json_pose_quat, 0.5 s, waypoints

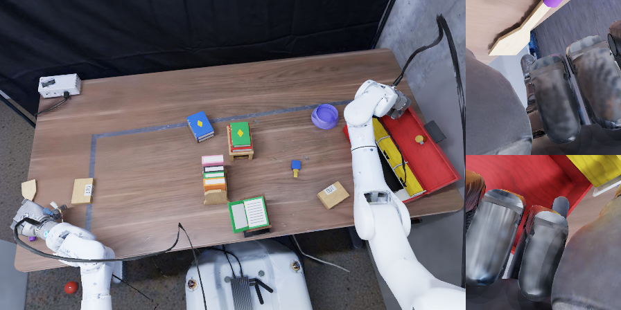R 626 -520 115, -9 -1 -100, -16 99 0, 54, tips -57 -134 241, -55 -199 241, -25 -147 137, -3 -149 134, 15 -155 126. L 499 608 58, 23 18 -96, 17 96 22, 81, tips -83 120 228, -86 217 227, -35 153 129, -16 156 127, 5 164 120. Camera 117 77 1038, 43 -8 -90, -18 -98 0
{"right": {"position": [0.626, -0.520, 0.115], "rotation": [0.044, 0.078, -0.996, 0.004], "gripper": 0.054, "thumb": [-0.057, -0.134, 0.241], "index": [-0.055, -0.199, 0.241], "middle": [-0.025, -0.147, 0.137], "ring": [-0.003, -0.149, 0.134], "little": [0.015, -0.155, 0.126]}, "left": {"position": [0.499, 0.608, 0.058], "rotation": [0.105, 0.097, 0.985, 0.101], "gripper": 0.081, "thumb": [-0.083, 0.120, 0.228], "index": [-0.086, 0.217, 0.227], "middle": [-0.035, 0.153, 0.129], "ring": [-0.016, 0.156, 0.127], "little": [0.005, 0.164, 0.120]}}

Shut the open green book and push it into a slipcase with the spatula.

{"right": {"rotation": [0.044, 0.079, -0.996, 0.003], "gripper": 0.055, "thumb": [-0.057, -0.135, 0.241]}, "left": {"position": [0.476, 0.683, 0.047], "rotation": [0.143, -0.077, 0.987, 0.010], "gripper": 0.084, "thumb": [-0.083, 0.121, 0.228]}}
